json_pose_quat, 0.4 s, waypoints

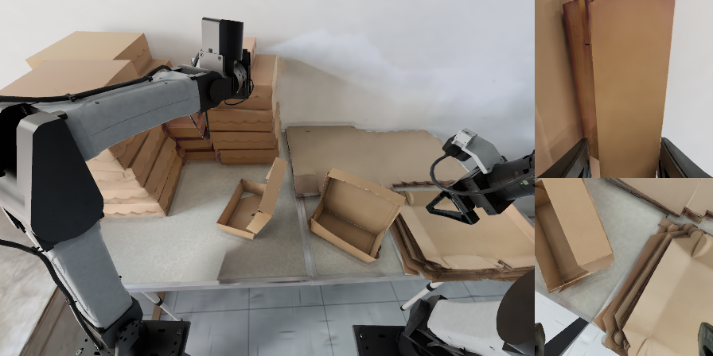R 216 -346 211, 40 28 -87, 56 -83 -1, 95. L 522 78 339, 97 -3 -25, 25 -4 97, 42. Camera -82 -12 572, 69 4 -72, 3 -100 -3
{"right": {"position": [0.216, -0.346, 0.211], "rotation": [0.079, -0.926, -0.281, -0.238], "gripper": 0.095}, "left": {"position": [0.522, 0.078, 0.339], "rotation": [0.434, 0.577, 0.539, 0.433], "gripper": 0.042}}

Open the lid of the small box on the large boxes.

{"right": {"rotation": [0.079, -0.925, -0.283, -0.241], "gripper": 0.094}, "left": {"position": [0.517, 0.079, 0.343], "rotation": [0.433, 0.575, 0.541, 0.435], "gripper": 0.034}}
